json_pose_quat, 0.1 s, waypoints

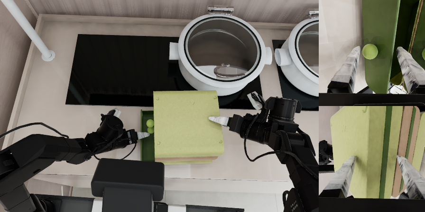R 289 -223 205, 37 74 -56, 8 -63 -78, 72. L 262 20 59, 36 -63 -69, 7 -72 69, 61. Camera 54 -50 885, 37 1 -93, 7 -100 2
{"right": {"position": [0.289, -0.223, 0.205], "rotation": [0.431, -0.882, 0.044, -0.187], "gripper": 0.072}, "left": {"position": [0.262, 0.020, 0.059], "rotation": [0.362, 0.913, 0.100, 0.158], "gripper": 0.061}}

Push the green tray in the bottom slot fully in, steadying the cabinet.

{"right": {"position": [0.287, -0.225, 0.198], "rotation": [0.423, -0.887, 0.052, -0.177]}, "left": {"position": [0.263, 0.021, 0.059], "rotation": [0.357, 0.915, 0.106, 0.154], "gripper": 0.063}}
